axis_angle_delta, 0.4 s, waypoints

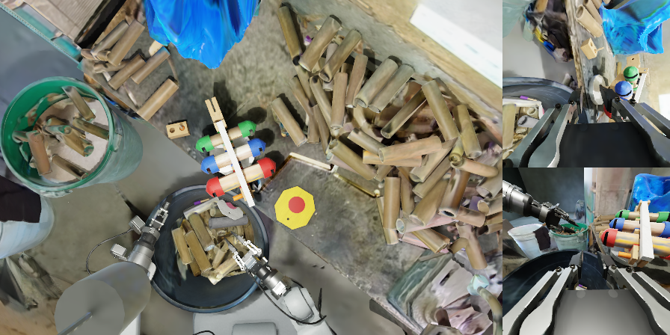R 383 70 165, 69 68 -24, 70 -71 0, 29. L 508 278 133, 79 -31 -53, 38 -42 82, 31. Camera 518 -3 1321, 8 0 -100, -2 -100 0

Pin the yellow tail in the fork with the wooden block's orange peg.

right position: 1.3 -0.4 2.3; rotation: 0.10 -0.81 -0.57 4.5; gripper: 3.0
left position: 10.1 -0.2 0.2; rotation: 0.91 -0.31 -0.27 30.6; gripper: 3.0
